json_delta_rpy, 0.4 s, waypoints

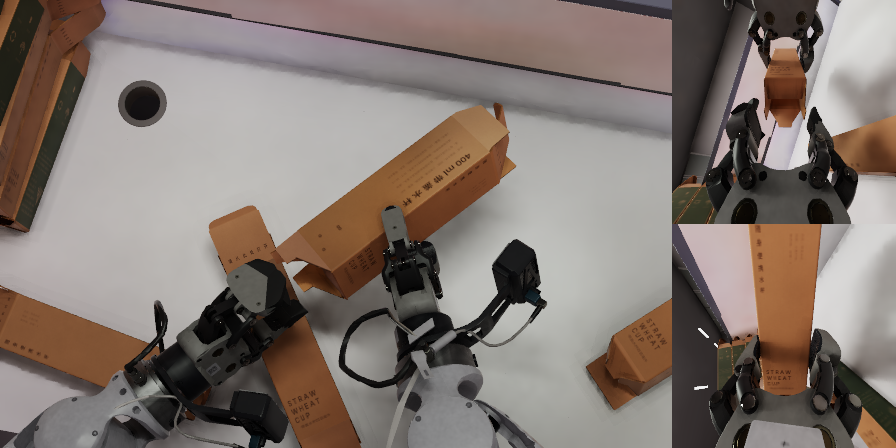R 427 -41 198, 86 35 -36, -26 -31 -91, 67. L 343 60 191, 75 -66 0, -27 -31 -91, 62. Camera 205 -19 1293, 19 4 -98, 19 -98 0

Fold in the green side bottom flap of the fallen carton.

{"right": {"position": {"x": 0.0, "y": 0.1, "z": 0.1}, "grip": 0.52}, "left": {"position": {"x": 14.0, "y": -12.2, "z": -1.4}, "rotation": {"roll": 0.5, "pitch": 0.0, "yaw": 0.0}, "grip": 0.68}}
